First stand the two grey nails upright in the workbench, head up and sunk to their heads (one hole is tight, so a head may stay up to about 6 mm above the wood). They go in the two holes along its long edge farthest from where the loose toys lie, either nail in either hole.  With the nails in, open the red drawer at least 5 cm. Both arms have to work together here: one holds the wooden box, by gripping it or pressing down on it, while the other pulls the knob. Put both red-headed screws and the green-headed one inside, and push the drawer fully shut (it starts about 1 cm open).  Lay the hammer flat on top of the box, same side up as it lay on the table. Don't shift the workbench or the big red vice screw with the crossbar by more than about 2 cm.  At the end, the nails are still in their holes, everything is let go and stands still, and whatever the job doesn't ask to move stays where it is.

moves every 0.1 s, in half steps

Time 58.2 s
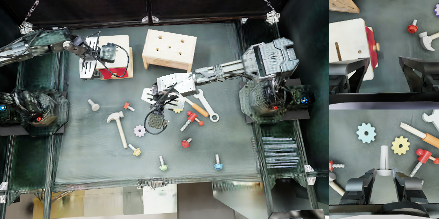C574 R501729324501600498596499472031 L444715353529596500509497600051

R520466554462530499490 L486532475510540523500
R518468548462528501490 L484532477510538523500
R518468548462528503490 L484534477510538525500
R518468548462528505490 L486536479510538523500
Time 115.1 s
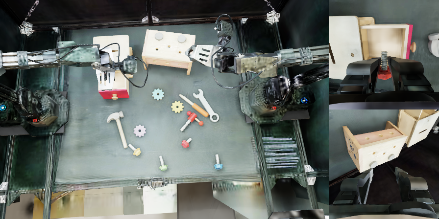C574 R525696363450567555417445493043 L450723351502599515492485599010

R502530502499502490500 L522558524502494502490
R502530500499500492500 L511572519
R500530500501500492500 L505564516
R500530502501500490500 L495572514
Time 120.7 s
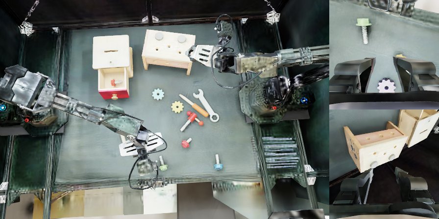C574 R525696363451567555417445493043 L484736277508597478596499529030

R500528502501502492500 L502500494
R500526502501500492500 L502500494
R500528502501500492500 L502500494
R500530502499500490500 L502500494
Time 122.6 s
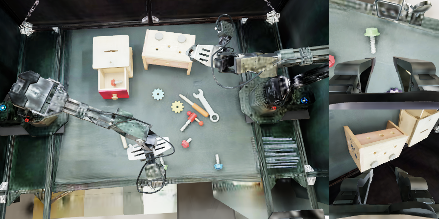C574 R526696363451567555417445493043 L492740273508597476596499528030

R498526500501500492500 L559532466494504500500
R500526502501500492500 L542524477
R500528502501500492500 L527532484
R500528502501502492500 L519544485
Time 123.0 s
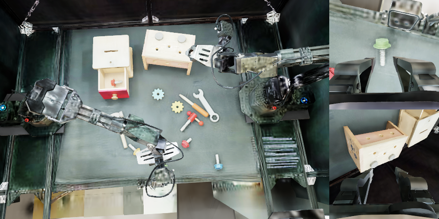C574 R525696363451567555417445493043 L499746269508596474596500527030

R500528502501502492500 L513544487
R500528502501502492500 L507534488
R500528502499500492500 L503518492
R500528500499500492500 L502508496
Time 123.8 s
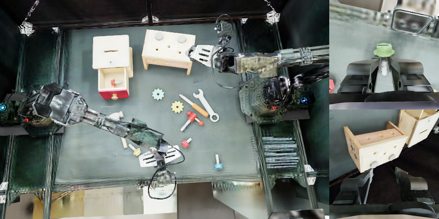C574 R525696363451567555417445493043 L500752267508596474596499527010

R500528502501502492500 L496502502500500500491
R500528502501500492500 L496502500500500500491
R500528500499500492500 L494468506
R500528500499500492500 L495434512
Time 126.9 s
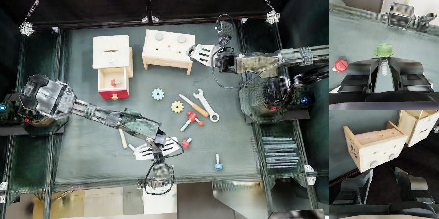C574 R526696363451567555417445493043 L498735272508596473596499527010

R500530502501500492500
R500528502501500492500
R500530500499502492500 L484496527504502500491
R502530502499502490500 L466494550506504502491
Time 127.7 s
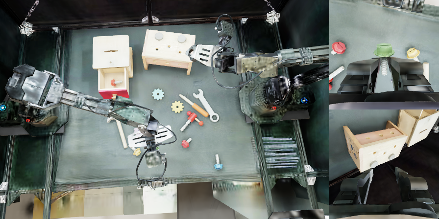C574 R525696363451567555417445493043 L491732284508597477597498524010

R500530502501500490500 L449502570508506507491
R500530500499500490500 L462504553506504504491
R500528502499500492500 L460508555506504506491
R500530502501502492500 L451508558508506507491
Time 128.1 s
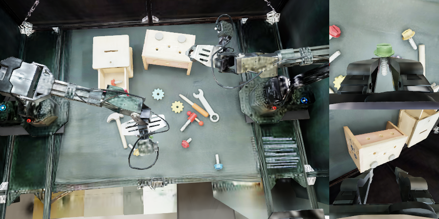C574 R525696363450567555417445492043 L485730294507598480598497522010

R500528502501502492500 L447504570508506507491
R502530502501502490500 L458508553505504508491
R500528502501500490500 L458508553507504509491
R500530500499502490500 L452510556507504509491
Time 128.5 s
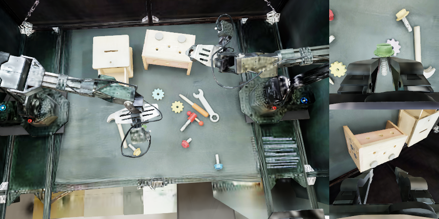C574 R526696363451567555417445493043 L479728304506598483598497519010

R500530500499502490500 L447508568507506509491
R500530500499500492500 L458508553505504508491
R498528500501500492500 L456510555505504508491
R500528502501500492500 L451510558505506508491
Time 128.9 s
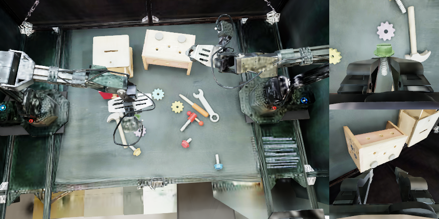C574 R525696363451567555417445493043 L473726314505599486599498517010

R500528502501500492500 L447508570507506509491
R500528502501502492500 L456512551505502510491
R502530502499502490500 L456512549505504510491
R502530500499500490500 L452512554505506510491
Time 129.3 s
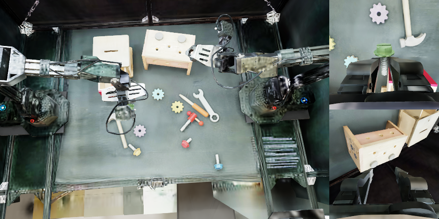C574 R526696363451567555417445493043 L467724324503599490599498514010

R500530502499500490500 L445510568505506510491
R500528502501500492500 L456512553505502510491
R500528502501502492500 L456514551505504510491
R500528502501502492500 L452514554505506510491
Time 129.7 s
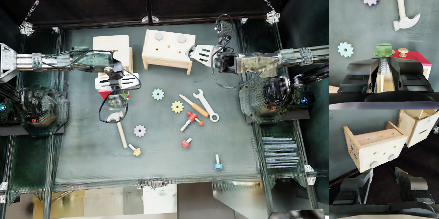C574 R525696363450567555417445492043 L461723334502600493599498512010

R502528502501502490500 L445510566505506510491
R502530502501502490500 L456514551503502510491
R500528502499502492500 L456522549503504510491
R498528500499500492500 L452528553503508512491
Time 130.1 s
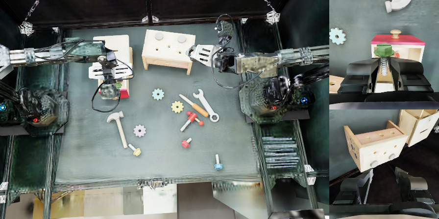C574 R526696363451567555417445493043 L455722344501600497600499509010

R498528500499500492500 L456528549503506510491
R500528500501500492500 L463554535501502510491
R500528502501500492500 L470580520499502510491
R500530502501502490500 L479598506497502510491
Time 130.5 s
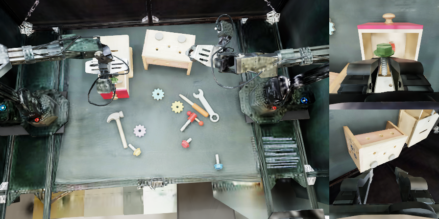C574 R525696363451567555417445493043 L451727351501600499600499508010

R502528502501502492500 L482610499495502512491
R500528502501502492500 L484594495495502510491
R500530500499500490500 L485586493495502510491
R498528500499500492500 L483584493495502512491
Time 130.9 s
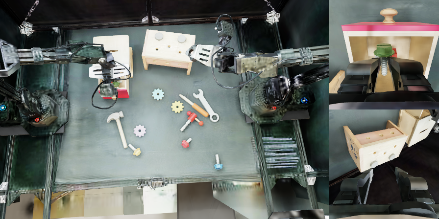C574 R526696363451567555417445493043 L450739352501600499600500508010

R500528500499500492500 L483566491495502512514
R500528502501500492500 L481546491495500512510
R500528502501500490500 L483532491497502510508
R500530502501502490500 L483528491497502510500
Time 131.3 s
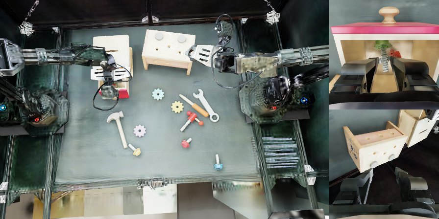C574 R525696363451567555417445493043 L450743352500600499600500508019

R500528502501502492500 L483528491495502510500
R500528502501502492500 L483528491495502510500
R500530500499500490500 L485490491495500512500
R500528502499500492500 L485452493495500512500
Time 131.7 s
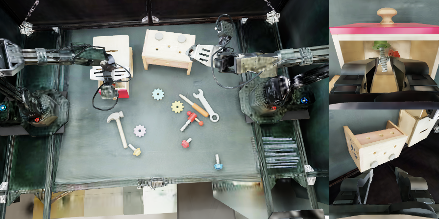C574 R526696363451567555417445493043 L449741351498600498600502508019

R500530500499500492500 L497420492500506498507
R498526500501500492500 L505410492505510484507
R502528502501502492500 L522432476507518481507
R502528504501502490500 L539454457507526483500
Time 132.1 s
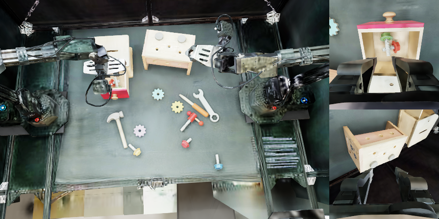C574 R525696363450567555417445493043 L451725350509600502600491502026

R502528502501502490500 L535484457503524490500
R502530502501502490500 L542498451502526494500
R500528502499500492500 L548506447502528496500
R498528500499500492500 L555508442502528496500
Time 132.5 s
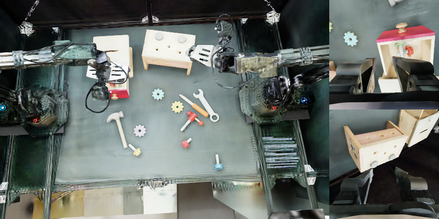C574 R525696363451567555417445493043 L459720343518598503598482487027

R500528500501500492500 L557514438502530496507
R500528502501502492500 L557518436500530498507
R502528502501502492500 L559518436500530498505
R502528502501502490500 L561522434502528498505
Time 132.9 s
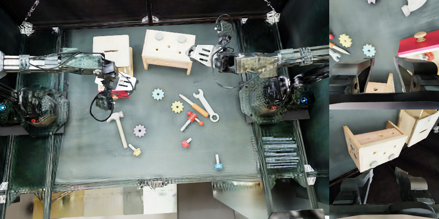C574 R525696363451567555417445493043 L469719333524597501593477471034

R500528500499500492500 L563526435502526498500
R500528502499500492500 L561528434502526500500
R500528500501500492500 L559534434502526500500
R500528502501502492500 L559536434502526500500
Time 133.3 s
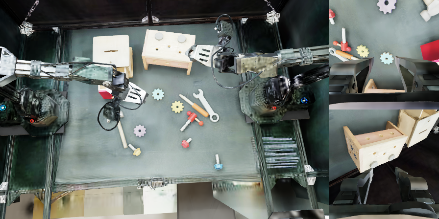C574 R525696363450567555417445493043 L479720323529596498587473458037

R502528502501502490500 L557538434502526500500
R502530500499502490500 L557540434502524500507
R500530500499500492500 L557546434502522502507
R498528500499500492500 L555550436502522502505
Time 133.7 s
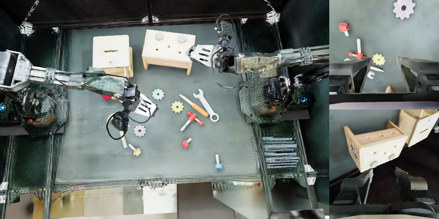C574 R525696363451567555417445493043 L490723313532595496579471447043

R500528502501500492500 L555552432502522500505
R500528502501500490500 L555554434502520500500
R500528502501500490500 L549552438502518500500
R502528502501502490500 L534544454502514502500
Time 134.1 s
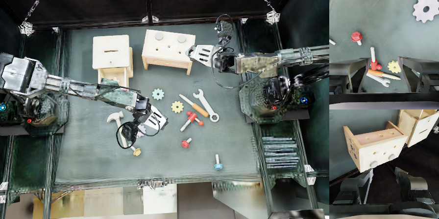C574 R525696363451567555417445493043 L499728304534594493573469439047

R500528502501502492500 L527540460502512502500
R500528502499502492500 L525540464500510502500
R500528500499500492500 L523538464500510502500
R500528500499500492500 L518536469502510502500
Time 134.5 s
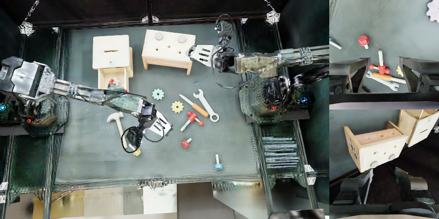C574 R526696363451567555417445493043 L503730300536593492569468435047

R500528502501500492500 L514534471502508502500
R500528502501500492500 L512532475502508502500
R500528502501500490500 L510530477502506504500
R502528502501502490500 L508532479502506504500
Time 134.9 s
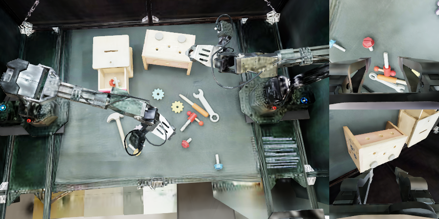C574 R525696363451567555417445493043 L506731297537592491567467433047

R502528502501502490500 L508530479502506504500
R500528502499502492500 L506532478502506504500
R498528500501500492500 L503528482502506504500
R498528500501500492500 L499526486502504504500
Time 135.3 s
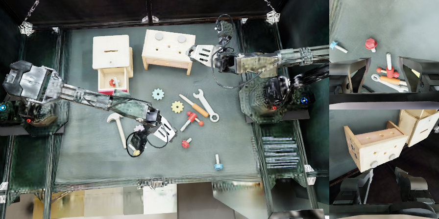C574 R526696363451567555417445493043 L508732296537592490565467432047

R500528502501500492500 L497524488
R500528500499500492500 L497528488502502506500
R500530500499502492500 L495526490502504506500
R500528500499502492500 L495526490502504506500
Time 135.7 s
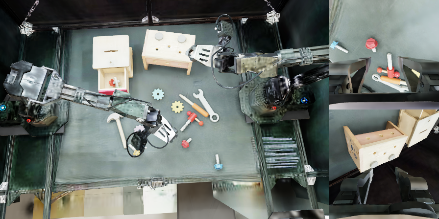C574 R525696363451567555417445493043 L508732295538592490565466432047

R500528500501500492500 L495526490500502506500
R500528502501500490500 L495526492
R500528502499500492500 L495526492
R500528502499502492500 L493526491502502506500
R500528502501502492500 L494526494502502506500
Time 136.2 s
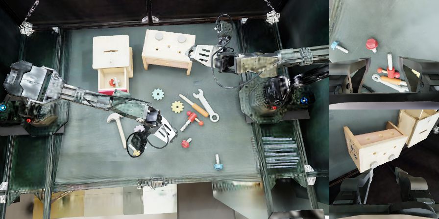C574 R525696363450567555417445493043 L508732295537592490565466432047

R502528502501502492500 L492528493502504506500
R502528502501502490500 L493528491502502506500
R502530502499502490500 L494526494502502506500
R500530502499502492500 L492528493502502506500
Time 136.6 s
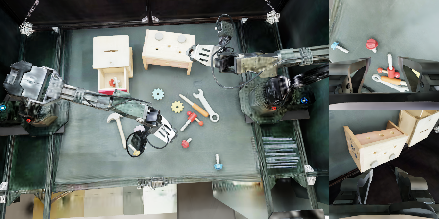C574 R526696363451567555417445493043 L508732295537592490565466432047

R498528500499500492500 L494526494502502506500
R498528500501500492500 L492528493502502506500
R500528502501500492500 L492528493502502506500
R500528502501502492500 L492528493502502506500
R500528502501502492500 L519540485509502511495
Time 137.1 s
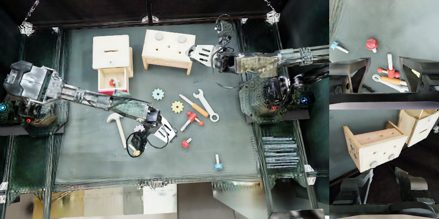C574 R525696363451567555417445493043 L509733295537592491565467432046

R502530502501502490500 L544556479515502515495
R500530500499500490500 L552554476517502515500
R500530500499500490500 L556554474519502515489
R500530500499500492500 L558556478521500516489
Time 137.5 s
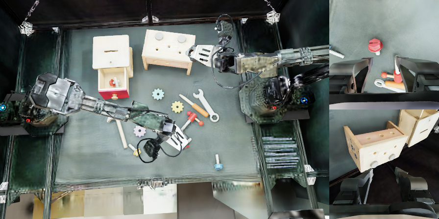C574 R526696363451567555417445493043 L518741292530595500567479429036

R500528500501500492500 L547550484519500513493
R500528502501500492500 L535556487513500509500
R502528502501502492500 L529566490506500504500
R502530502501502490500 L518560495
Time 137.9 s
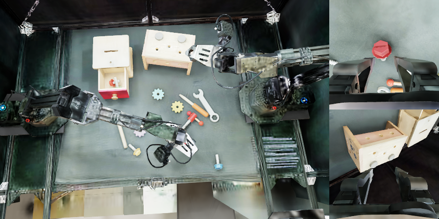C574 R525696363451567555417445493043 L525750291525597506568487427033

R502530502499502490500 L508550497
R500530500499500490500 L502530498
R500528500499500492500 L502522500
R498528502501500492500 L500516500502500502467
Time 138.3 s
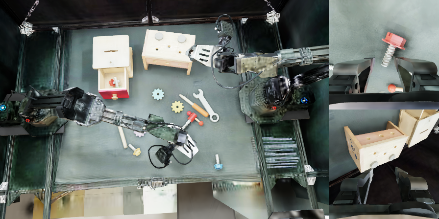C574 R526696363451568555417445493043 L526753290526596506567486427026

R500528502501500492500 L498516500502500502467
R500528502501502492500 L496516500502500502480
R500528502501502492500 L494516498502500502495
R502530502501502490500 L494514498500500502495
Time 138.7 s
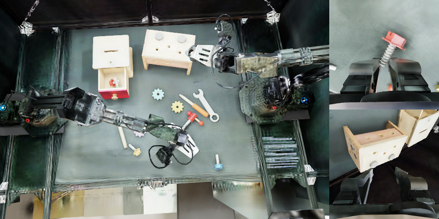C574 R525696363451567555417445493043 L526753290527596506567486427006

R500530502499500490500 L492514497500500504495
R500530500499500490500 L492478501
R500528500499500492500 L490442503
R500528502501502492500 L485406517500500500495
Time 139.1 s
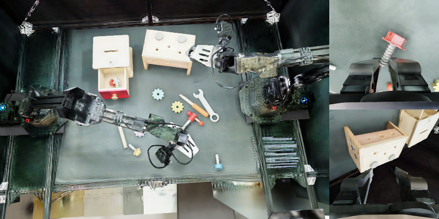C574 R525696363451567555417445493043 L525750291524597506568488427006

R500528502501502492500 L478380524
R500528502501502492500 L484410523
R500528502501502492500 L487458517
R500530502499500490500 L491492507
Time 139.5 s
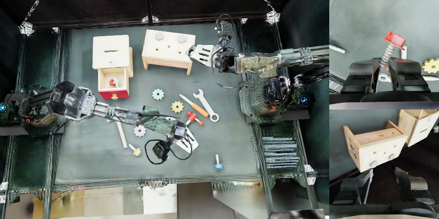C574 R525696363451567555417445493043 L524737293527596506567486427006

R500530500499500490500 L494496504
R500528500501500490500 L494494502
R500528502501502492500 L496494506
R500528502501502492500 L496492504
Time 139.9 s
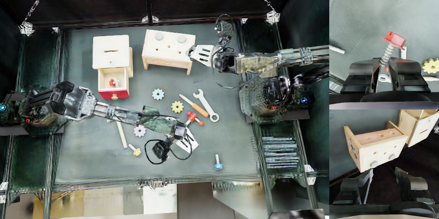C574 R526696363451567555417445493043 L524737293526596506567486427006

R500528502501502492500 L496494504
R500528502501500492500 L494496502
R500530502499500490500 L494494502
R500530500499500490500 L496494502
R500530500499502492500 L496494504
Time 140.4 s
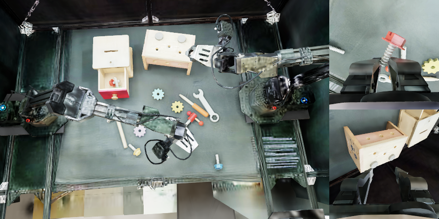C574 R525696363451567555417445493043 L523737293526596506567486427006

R500528502501502492500 L496492502
R500528502501502492500 L496494502
R500528502501500490500 L496492504
R502530502501502490500 L496494504
R500528502501502492500 L496492502
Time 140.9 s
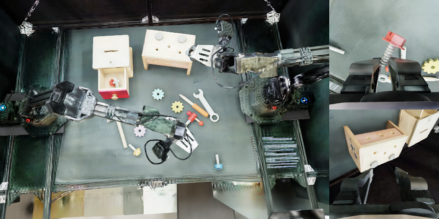C574 R526696363451567555417445493043 L523738293526596506567486427006

R500528500499500492500 L496494504
R500528502499500492500 L496492504
R500530500499500490500 L496494504
R500528502501502492500 L496494504
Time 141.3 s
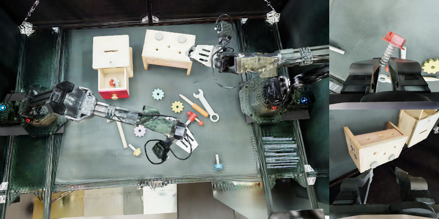C574 R525696363451567555417445493043 L523737293526596506567486427006

R500528502501502492500 L496494506
R502528502501502492500 L498494504
R502530502501502490500 L496494502
R500528502501500490500 L498494502
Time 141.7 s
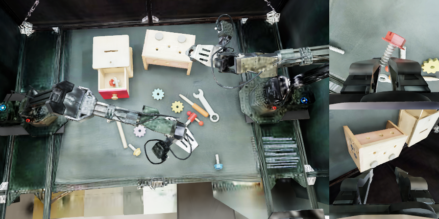C574 R526696363451567555417445493043 L523737293526596506567486427006

R500530502499500490500 L498496502
R500530500499500492500 L498496504
R500528500501500492500 L498496502
R500528502501502492500 L498496504
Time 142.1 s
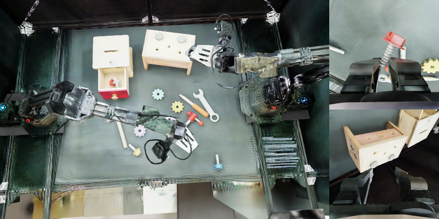C574 R525696363450567555417445492043 L523737293526596506567486427006

R502528502501502492500 L498496502
R500528502499502492500 L498496502
R500530502499500490500 L498494504
R502530502499502490500 L498496502
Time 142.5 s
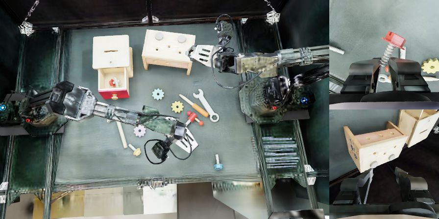C574 R525696363451567555417445493043 L523737293526596506567486427006

R500528502501502492500 L498494502
R500528502501502492500 L498496502
R500528502501502492500 L498494502
R500530502499500490500 L498494504
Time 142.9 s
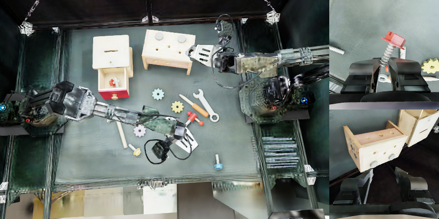C574 R525696363451567555417445493043 L523737293526596506567486427006

R500528500499500492500 L498494502
R500528500501500492500 L498494502
R500528502501502492500 L498494504
R500528502501502492500 L500494504
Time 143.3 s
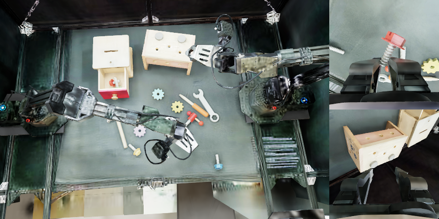C574 R525696363450567555417445493043 L523737293526596506567486427006

R502530502499502490500 L498494504
R502530502501502490500 L500496504
R500528502501502492500 L474492520500494504495
R500528500501500492500 L451484538499488508495
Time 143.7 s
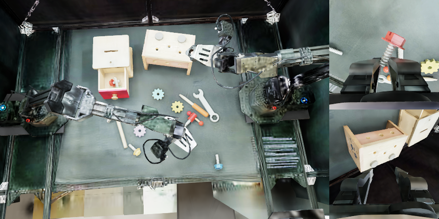C574 R526696363451567555417445493043 L521737295524597506568488428006

R500530502499500490500 L436478551499484510495
R500530500499500490500 L451484542499486508495
R500530500499500492500 L449486542501486508495
R500528502501500492500 L439488543501484508495
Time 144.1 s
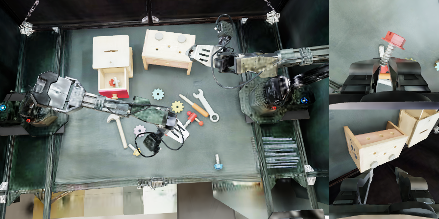C574 R525696363451567555417445493043 L512734302519598508575491434006

R500528502501502492500 L428486549501482510495
R500528502501502492500 L447488540502486506495
R502528502501502490500 L447492542502486506495
R500530502499500490500 L438492545501484508495
